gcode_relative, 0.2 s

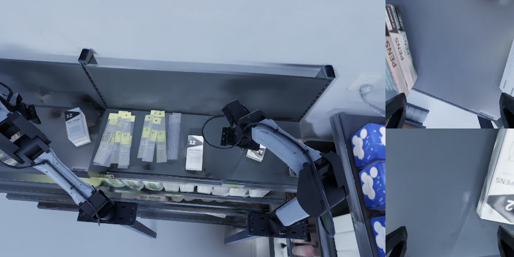R 279 -159 99, 23 -6 -97, -10 -99 4, 91. L 273 664 120, 2 -1 -100, 49 -87 2, 91. Camera -114 1 930, 47 2 -88, 7 -100 1

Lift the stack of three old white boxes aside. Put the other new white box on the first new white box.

T1 G91 G1 X5.8 Y-26.9 Z-1.5 A0.1 B0.0 C-0.7 S91.7
T2 G91 G1 X11.5 Y-23.7 Z-3.4 A0.3 B-0.2 C-1.1 S91.4
